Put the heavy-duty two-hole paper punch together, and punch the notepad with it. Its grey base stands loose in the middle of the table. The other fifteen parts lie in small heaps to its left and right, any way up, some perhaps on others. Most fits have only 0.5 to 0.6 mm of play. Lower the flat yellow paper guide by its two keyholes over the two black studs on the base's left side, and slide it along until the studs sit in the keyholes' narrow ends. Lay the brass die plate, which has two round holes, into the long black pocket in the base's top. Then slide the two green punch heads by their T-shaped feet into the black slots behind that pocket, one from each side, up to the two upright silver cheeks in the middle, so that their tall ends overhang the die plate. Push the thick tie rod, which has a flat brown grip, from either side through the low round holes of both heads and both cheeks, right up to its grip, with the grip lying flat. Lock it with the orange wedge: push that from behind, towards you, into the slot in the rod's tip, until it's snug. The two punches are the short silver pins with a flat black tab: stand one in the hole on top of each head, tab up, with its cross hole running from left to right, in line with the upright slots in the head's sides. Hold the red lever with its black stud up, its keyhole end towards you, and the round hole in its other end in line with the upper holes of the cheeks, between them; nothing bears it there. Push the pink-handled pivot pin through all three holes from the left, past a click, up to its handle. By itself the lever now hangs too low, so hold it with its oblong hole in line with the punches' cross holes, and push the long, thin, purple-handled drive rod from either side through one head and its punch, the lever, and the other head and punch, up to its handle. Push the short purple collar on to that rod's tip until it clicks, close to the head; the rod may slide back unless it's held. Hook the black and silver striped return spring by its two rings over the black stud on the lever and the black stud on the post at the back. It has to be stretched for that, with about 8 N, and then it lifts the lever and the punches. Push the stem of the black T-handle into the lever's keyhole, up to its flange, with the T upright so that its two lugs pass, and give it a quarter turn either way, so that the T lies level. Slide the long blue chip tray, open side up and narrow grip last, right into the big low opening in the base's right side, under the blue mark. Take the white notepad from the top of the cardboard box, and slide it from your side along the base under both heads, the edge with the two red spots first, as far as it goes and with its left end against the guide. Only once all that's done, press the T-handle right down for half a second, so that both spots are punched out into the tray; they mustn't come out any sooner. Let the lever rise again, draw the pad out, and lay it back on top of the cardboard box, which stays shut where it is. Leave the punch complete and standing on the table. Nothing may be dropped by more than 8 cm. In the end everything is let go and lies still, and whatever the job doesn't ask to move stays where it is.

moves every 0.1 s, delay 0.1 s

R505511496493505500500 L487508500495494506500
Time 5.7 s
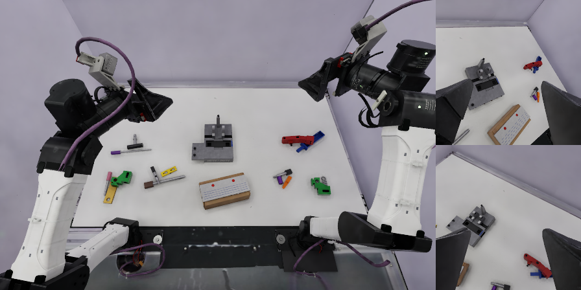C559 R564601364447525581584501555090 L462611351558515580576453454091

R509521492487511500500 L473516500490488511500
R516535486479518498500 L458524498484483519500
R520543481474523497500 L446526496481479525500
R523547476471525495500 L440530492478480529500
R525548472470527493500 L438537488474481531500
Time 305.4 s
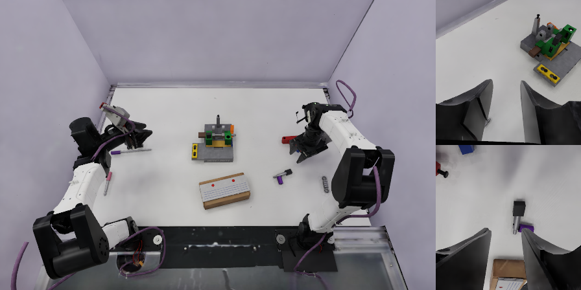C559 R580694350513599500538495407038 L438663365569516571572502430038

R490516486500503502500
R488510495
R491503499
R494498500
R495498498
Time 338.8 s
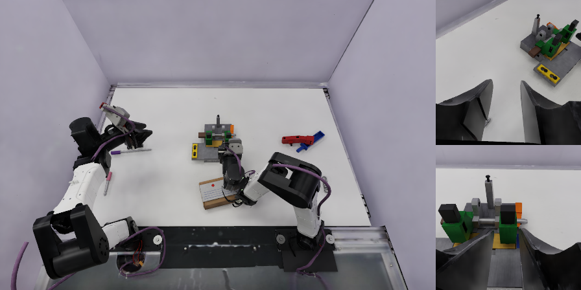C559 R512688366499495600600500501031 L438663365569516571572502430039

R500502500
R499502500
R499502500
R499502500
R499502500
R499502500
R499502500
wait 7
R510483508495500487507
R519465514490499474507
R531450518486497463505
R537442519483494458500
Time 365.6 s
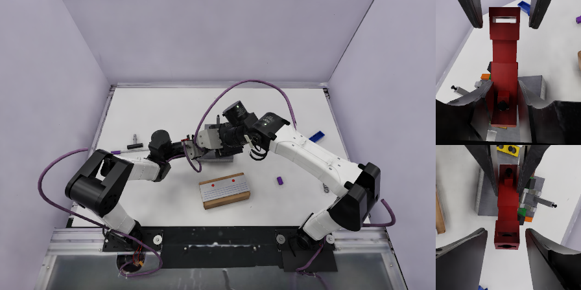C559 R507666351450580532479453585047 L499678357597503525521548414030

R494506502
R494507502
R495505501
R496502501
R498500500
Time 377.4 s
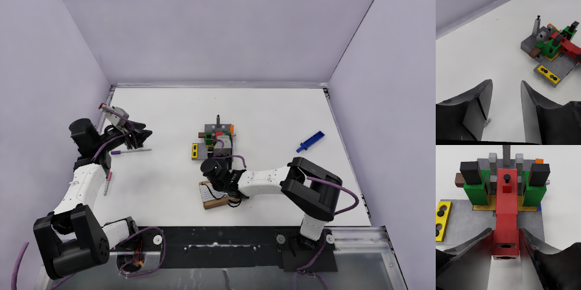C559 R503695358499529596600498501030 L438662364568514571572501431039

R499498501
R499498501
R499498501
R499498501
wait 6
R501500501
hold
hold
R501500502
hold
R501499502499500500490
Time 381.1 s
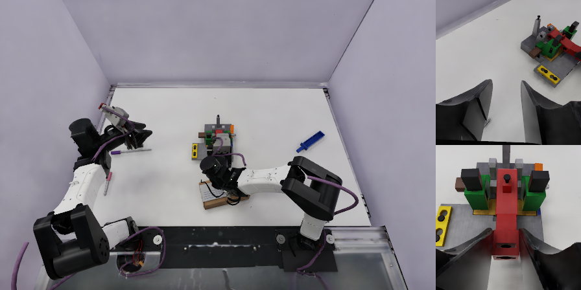C559 R503694359500529596600497501030 L438662364568514572572501431039

R498501509
R498501509
R498501509
R497501509
R497501509
R498501509
R498501509
R499501504
R499501499
R500501496499500502490
R501502494
R501502491499500501490
R502502490
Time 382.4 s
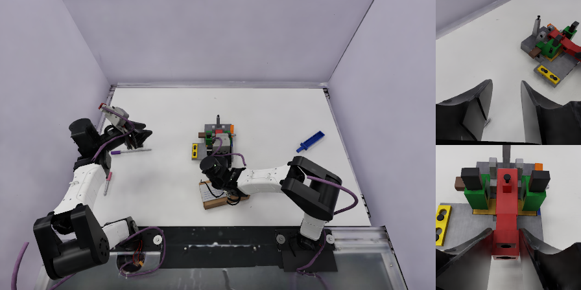C559 R503694359500529596600497501030 L438662364568514572572501431039

R501503490
R501503489
R500503489499500501490
R501502491
R503501493
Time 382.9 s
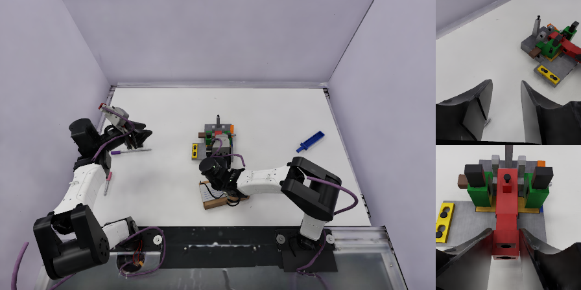C559 R502694358499530595600498501030 L438662364568514572572501431039

R504501494
R504501494
R504501494
R504501494
R504500495
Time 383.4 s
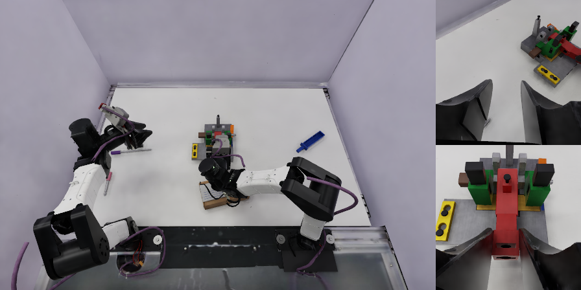C559 R502695357499530595600498501030 L438662364568514572572501431039

R504499497
R504498499
R503496500
R501496501
R500497501
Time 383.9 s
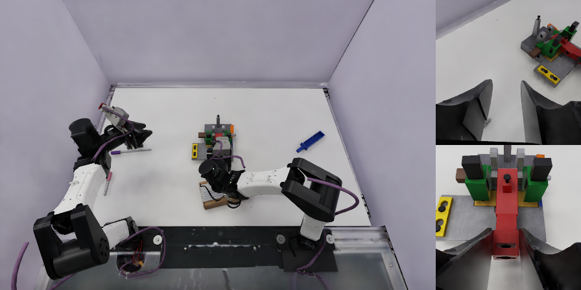C559 R503695356500531595600498501030 L438662364568514572572501431039

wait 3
R500500503
R501500506
R501500507
R500500506
R499500506
R498500506
R498500506
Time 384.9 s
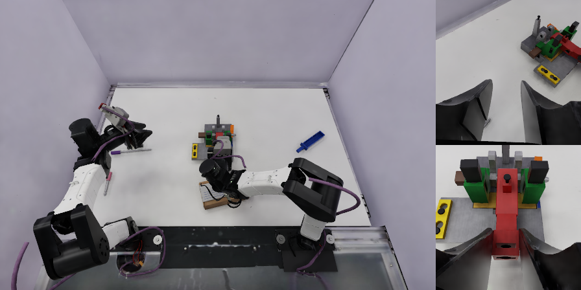C559 R504695357501530595600498500030 L438662364568514572572501431039

R497500506
R497500506
R497500505
R496500505
R496500505
R496501504
R496501503
R495502501
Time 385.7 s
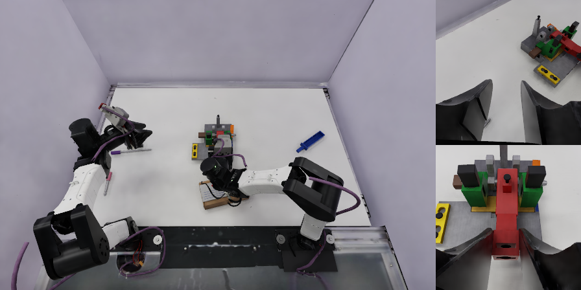C559 R504694358501530595600498500030 L438662364568514572572501431039

R496502501
R497502500
R498502501
R499502501
R499502500
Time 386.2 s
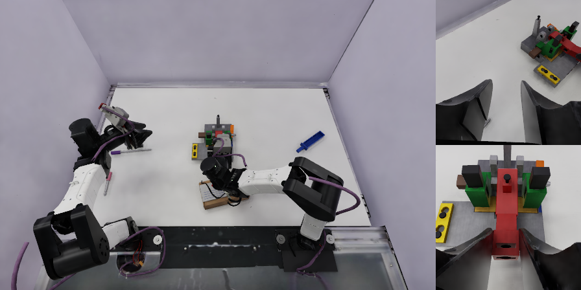C559 R503694358499530595600499501030 L438662364568514572572501431039

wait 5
R501500500
R502500501
hold
R502500501
R502500502
R502501502
R502500502
R501501502
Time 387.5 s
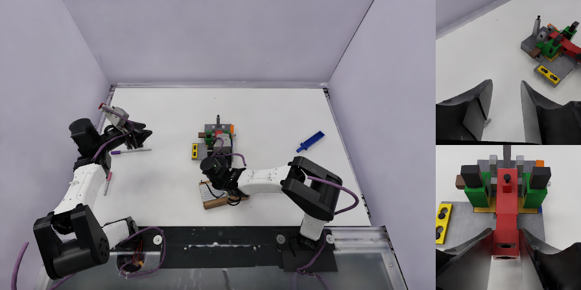C559 R503695359500530595600499501030 L438662365568514572572501431039

R500501501
R499501501
R499501501
R499501502
R499501502
R499501502
R498501503
R498500503
R498500503
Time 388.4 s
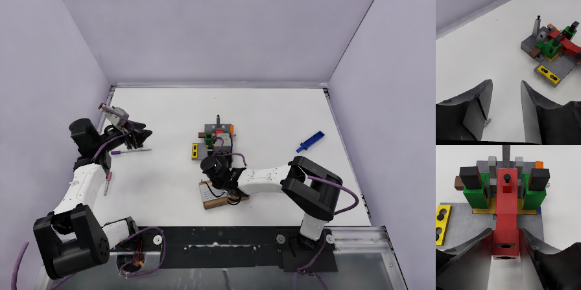C559 R504694359500530595600498501030 L438662365568514572572501431039

R497500503
R497500503
R497500503
R497500505
R497500507
R498500508
R498499510
R498499509
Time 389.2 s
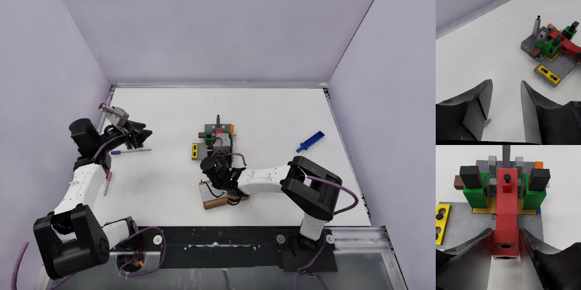C559 R504695359500530595600497501030 L438662365568514572572501431039

R498499509
R498499509499500503490
R498499509500500503490
R498499509500500503490
R498499509500500504490
R498499509500500504490
R498498509500500504490
R498498504500500503490
R499498500
R499498497
R499498494500500502490
R500498492
R499499490
R498500488
R499500489499500502490
R499500490499500503490
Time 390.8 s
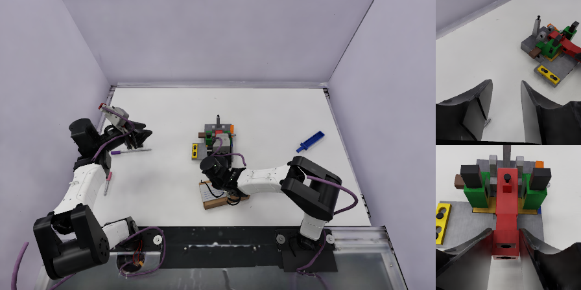C559 R503695359499530595600497502030 L438662365568514572572501431039

R501500492
R502500493
R502500493
R503500493
R503500494
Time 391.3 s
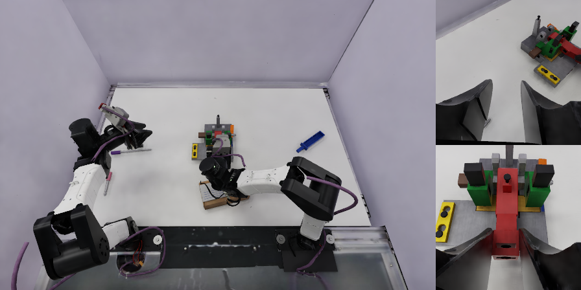C559 R502695358499531595600499501030 L438662365568514572572501431039

R503499495
R504498496
R504497498
R502497499
R501498501
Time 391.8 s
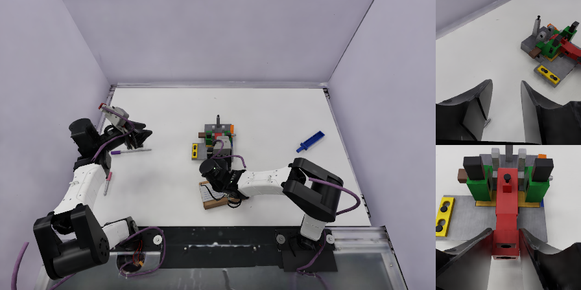C559 R503695356498532595600499502030 L438662365568514572572501431039

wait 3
R502500503
R503500506
R503500507
R502500507
R501500506
R501500506
R500500506
R500500506
R500500506
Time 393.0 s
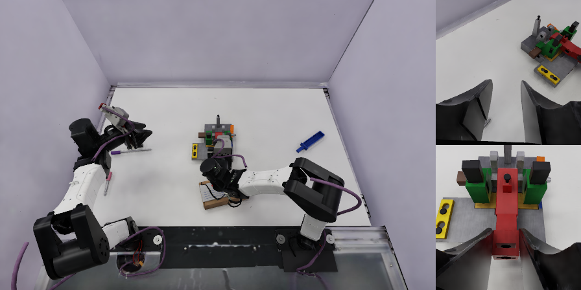C559 R503695357499531595600499501030 L438662365568514572572501431039

R498501504
R497502502
R496503500
R496503500
R497503500
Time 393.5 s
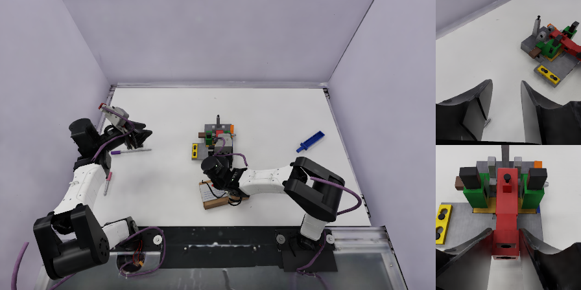C559 R504694358499530595600500501030 L438662365568514572572501431039

R497503500
R498503500
R499503500
R499502500
hold
